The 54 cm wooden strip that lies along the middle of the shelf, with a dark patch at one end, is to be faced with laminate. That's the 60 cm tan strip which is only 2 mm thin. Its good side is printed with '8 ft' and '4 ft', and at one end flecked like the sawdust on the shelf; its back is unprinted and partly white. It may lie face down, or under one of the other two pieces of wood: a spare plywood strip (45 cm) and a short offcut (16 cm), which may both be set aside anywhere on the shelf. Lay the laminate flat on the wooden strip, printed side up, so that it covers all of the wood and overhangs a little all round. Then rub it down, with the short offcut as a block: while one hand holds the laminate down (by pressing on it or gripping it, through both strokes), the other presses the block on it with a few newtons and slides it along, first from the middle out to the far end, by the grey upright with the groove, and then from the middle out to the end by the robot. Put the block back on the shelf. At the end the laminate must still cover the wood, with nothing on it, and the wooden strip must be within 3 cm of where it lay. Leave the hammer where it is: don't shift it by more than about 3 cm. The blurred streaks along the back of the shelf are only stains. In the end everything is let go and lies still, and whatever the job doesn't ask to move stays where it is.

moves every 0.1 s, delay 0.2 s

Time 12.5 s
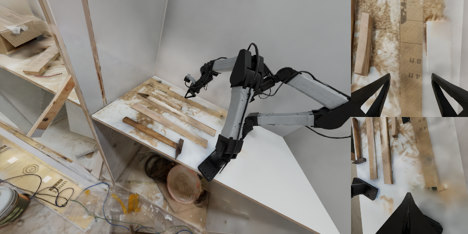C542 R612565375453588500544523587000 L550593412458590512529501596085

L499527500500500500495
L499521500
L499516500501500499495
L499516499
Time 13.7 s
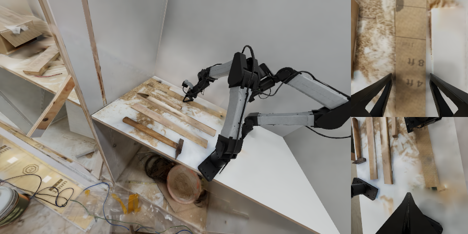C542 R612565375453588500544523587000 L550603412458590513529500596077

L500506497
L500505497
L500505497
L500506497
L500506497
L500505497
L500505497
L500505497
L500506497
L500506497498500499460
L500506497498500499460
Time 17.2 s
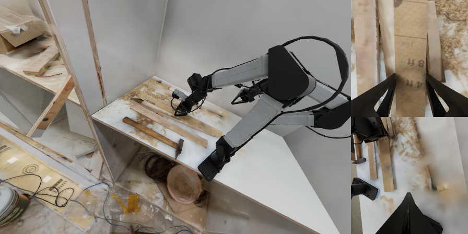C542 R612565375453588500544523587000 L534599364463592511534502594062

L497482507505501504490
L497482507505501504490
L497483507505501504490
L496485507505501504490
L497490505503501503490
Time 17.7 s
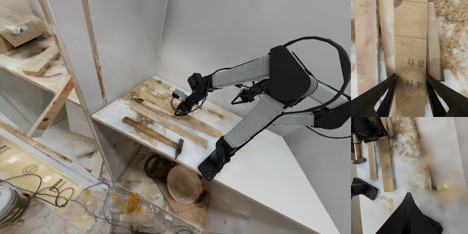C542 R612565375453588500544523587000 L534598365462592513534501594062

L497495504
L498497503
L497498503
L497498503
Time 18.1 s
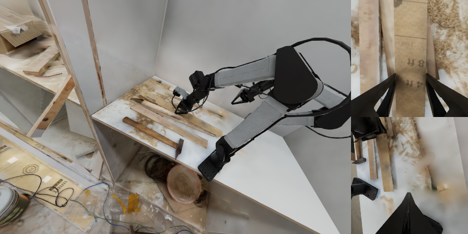C542 R612565375453588500544523587000 L533595365461591515535499594062

L497498502
L498498501
L498498501
hold
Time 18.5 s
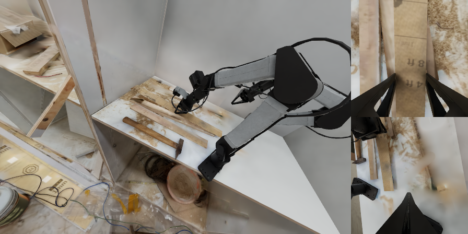C542 R612565375453588500544523587000 L533595366460590516535499594062

hold
hold
hold
hold
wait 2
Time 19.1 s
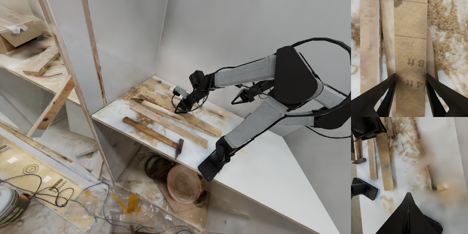C542 R612565375453588500544523587000 L533595366460590516535499594062

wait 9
R489502498500499500514 L501489500
R477504497501498500507 L501478500
R457508496503497499511 L500464499
R443511498505499499505 L501457496
R430512500507501500516 L500463484499497498490
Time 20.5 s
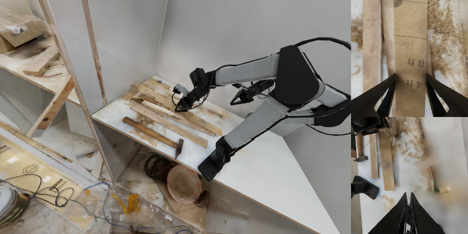C542 R608566373454589497539523589009 L532590367459590517535498594061

R423509504509504502511 L500472473499495497490
R418504506510504504516 L497487455500490496490
R415502505510503506511 L494496445503486495490
R416501504510502506516 L493504439505484494490
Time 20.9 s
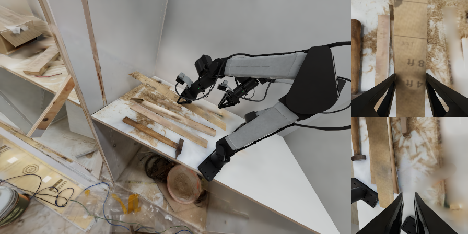C542 R589573368463593495533518593026 L530576365456588520532495595061

R417504502510500505511 L494509438506483493490
R419505500509499504516 L494510442508484493490
R420506499509498504511 L494510445509485493490
R423508498509498503516 L495510447509486493490
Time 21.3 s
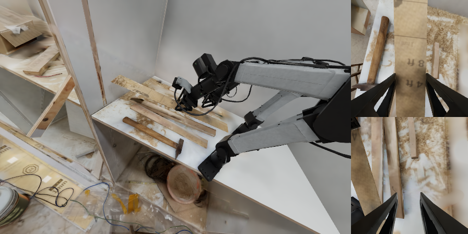C542 R563576366463593501530511595047 L525573345453587516512488599062

R425510497508498502510 L495509450510487493490
R434514497507499501510 L499510462509491494490
R443518498506499500505 L501510472508495494490
R456523499505500499500 L505510490506501495490
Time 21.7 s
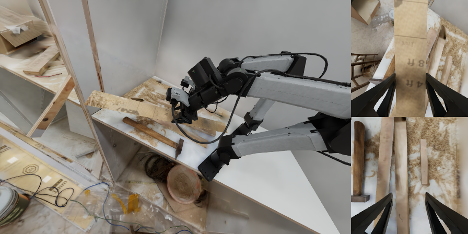C542 R537580363460592506525505597065 L520573325451586514489479597062

R461526499504500498500 L506510500504504495490
R470525500503501498500 L507510505503504496490
R476523500502501498500 L507509505503503496490
R488515501 L506509504502502496490
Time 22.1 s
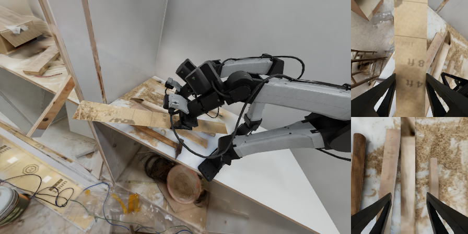C542 R520586361460591508523502597069 L520573319452586515485475596062

R496508502 L506509503502502497490
R500504502 L505508502502501497490
R501503502 L503505502
R501503502
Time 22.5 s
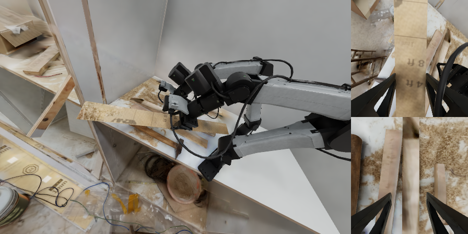C542 R516590361460591508523502597069 L521575320454587517486474596061

R501503502
R501503502
R500503501
R500503501
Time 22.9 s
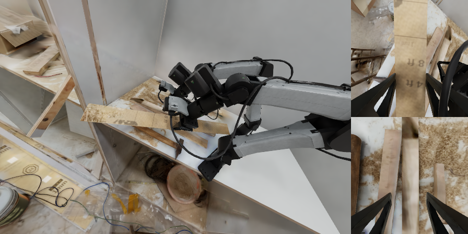C542 R516590361460591509524501597069 L522575320455588518486473595061

R501502501
hold
hold
hold
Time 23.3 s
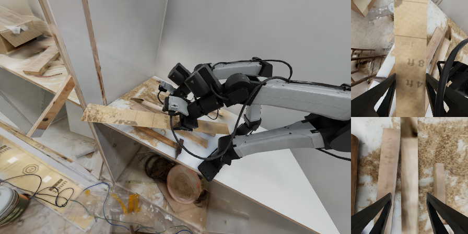C542 R516591361461592510524500597069 L521575320455588518486473595061

R497510502500500500495
R494520503500500501495
R493527504500500501493
R493529505
R495525504
R496520503
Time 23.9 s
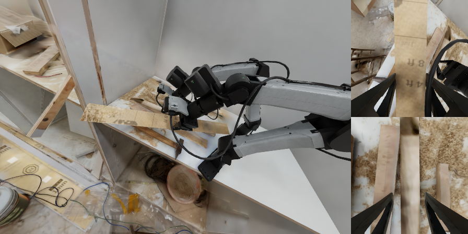C542 R515595361461592510524500597062 L521575320455587518486473595061

R497512503
R498507503
R499505503500500501460
R500506503500500500460
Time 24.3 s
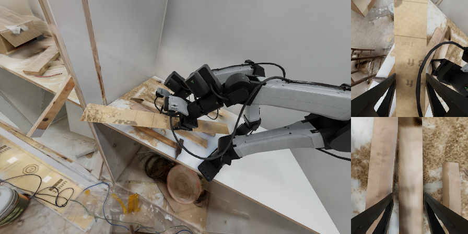C542 R514600361461592510524500597061 L521575320455587518486473595061

R501506503499500500460
R501506502499500500460
R501506501499499500460
R501506500
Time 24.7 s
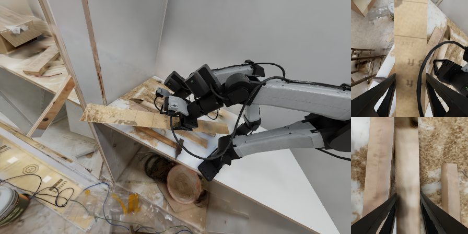C542 R513600362461591511525500597045 L521575320455588518486473595061

R502506505499501500490
R504506509499503500490
R505506515499505500490
R507506520499507500490
R509506525499509499490
R510506530499511499490
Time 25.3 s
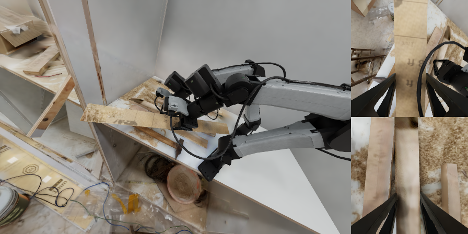C542 R513600362460591510525500597045 L521575320455588518486473595061

R512506532500512498490
R513506532500512498490
R512506526501510497490
R512506521501508497490
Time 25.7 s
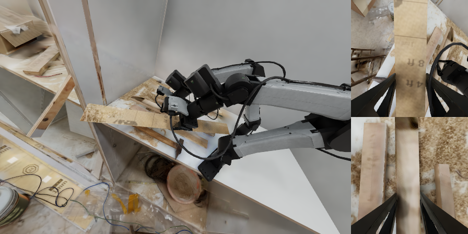C542 R513600366458590510529503596045 L521575320455588518486473595061

R511506517502507496490
R511506514502506496490
R511506514502506496490
R511506514502506496490
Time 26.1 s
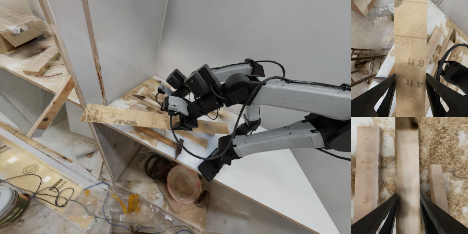C542 R514600368458590511531503595045 L521575320455588518486473595061

R511506513502506496490
R511506513501506496490
R511506513501506496490
R510506512501505496490
R509506509501504496490
R500500500500500500490
R500500500
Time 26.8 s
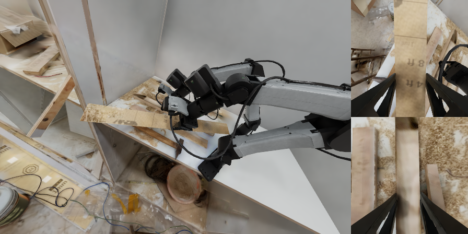C542 R514600370459590512533503594045 L521575320455588518486473595061

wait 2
R502500503500502500490
R504500506500503500490
R506500509500505500490
R507499511500506500490
R507499511500506499490
R507500509500505499490
R506500507500504499514
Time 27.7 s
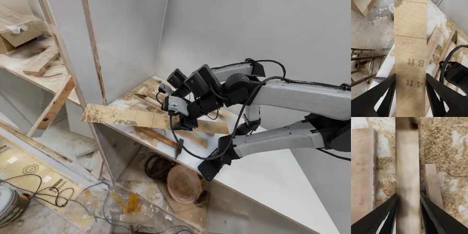C542 R514600371458590513535503594045 L521575320455588518486473595061

R505500504500503499510
R505501504500503499511
R500498501
R499499498501498499509
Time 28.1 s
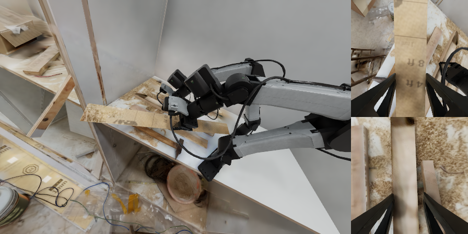C542 R516601373460590514539503592055 L521575320455588518486473595061

R499501499501497497509
R499501499501496497521
R497500500500496498516
R495497500500496500527
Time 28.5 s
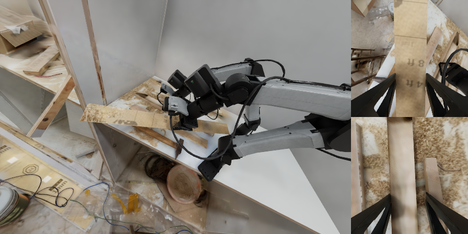C542 R517602374462591515540501592067 L521575320455588518486473595061

R494495501500496501519
R494495501500496502510
R493495500500495502500
R493494498500495502500
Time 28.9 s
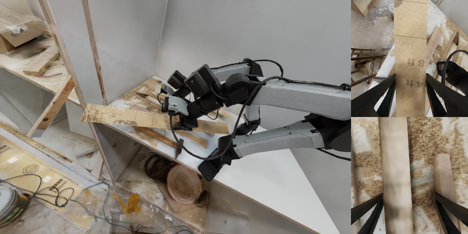C542 R519603376464592516541500591097 L521575320455588518486473595061

R493493496500495502500
R493483494500495502496
R493473492500495502500
R501463489500496502489
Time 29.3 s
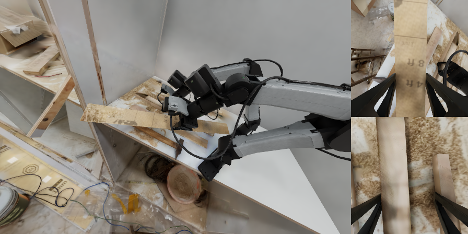C542 R519603376464592516541500591097 L521575320455587518486473595061

R507454486500496503492
R513450484500496504490
R517449484500496505494
R511461485500496505500
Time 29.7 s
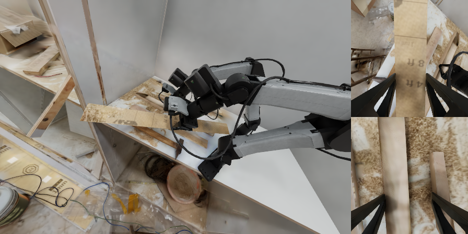C542 R521599376467593516541499591085 L521575320455587518486473595061

R503475486500496504500
R498485488500496503500
R497488489500496503500
R496487489499496503500
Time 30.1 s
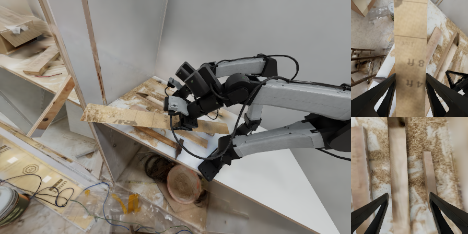C542 R526591375465592516541499591081 L521575320455587518486473595061

R495486489499496503500
R495486490499496503500
R495486493499497504500
R495487496499498504500
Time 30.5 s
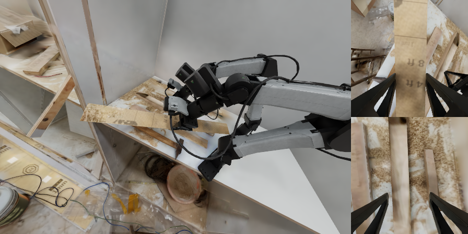C542 R526591374466593516540499592081 L521575320455587518486473595061

R495491498499499503500
R496497499
R497501499
R497501500
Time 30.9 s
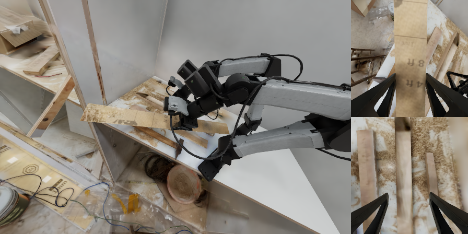C542 R526588372463592515538500592081 L521575320455587518486473595061

R497501500
R498501501
R499502501
R500503501
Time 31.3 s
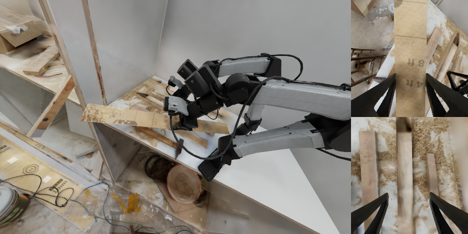C542 R525587372462591514538501593081 L521575320455587518486473595061

R500503501
R500503501
R500503501
R500504500
R509496507500500499495 L503501512497505500490
R518489513499500498495 L505502524495509500490
R536477521497501498489 L509502542492515500490
R552465528496501498492 L510502551489517501490
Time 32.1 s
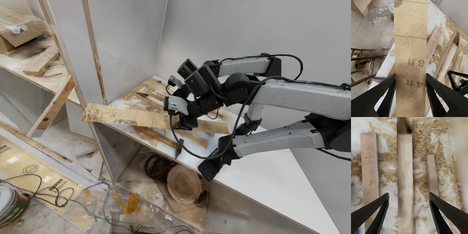C542 R525587372461591514537501593078 L522575322456588519489474596061

R566457529496501498486 L510502555487518502490
R570456525495500499490 L509502554486518503490
R575465516494499497485 L507503551486517504490
R579473510493499496490 L507503550486517504490
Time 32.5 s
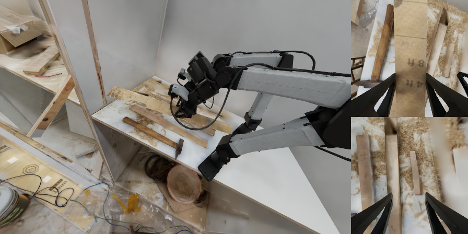C542 R538576383461591513540504591062 L526576342462590521513483598061

R582480503493499496485 L506509540488514503490
R584483498492498496490 L505514530489511503490
R585488490492498498483 L503522514491507503490
R585492484491498499488 L500526507493504503490
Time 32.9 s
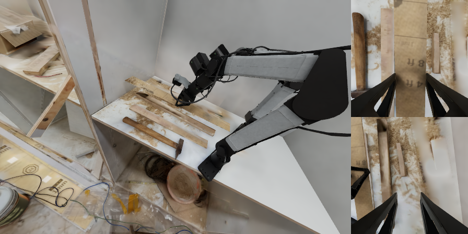C542 R561565390461591511543508590043 L529578361465592519534493594061

R584500475491498499482 L498530502495502503490
R582503470491498500488 L499537499496501502490
R575511463491498501484 L501540495496501502490
R570516459490498501490 L501538496496500502490
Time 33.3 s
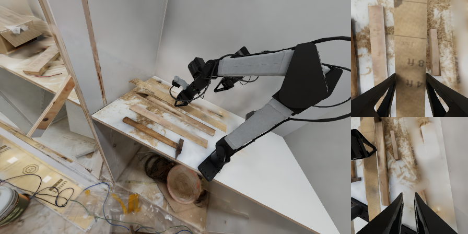C542 R586560389458590508545513588021 L529584366465592517538497593061

R554519460491497501488 L500524497497500503490
R541519465491497500494 L499514497498500503490
R523516474492496499500 L499507495498500502490
R512512482493497498500 L500507492497500502490
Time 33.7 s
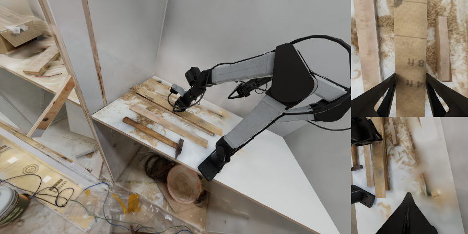C542 R607562381453588506546518587000 L530593367465592516539498592061

R506509488494498498500 L501507490496500501490
R505508490495498499500 L501508489496499501490
R505508491495499498500 L502506491496500500490
R505508491495499498500 L501504494
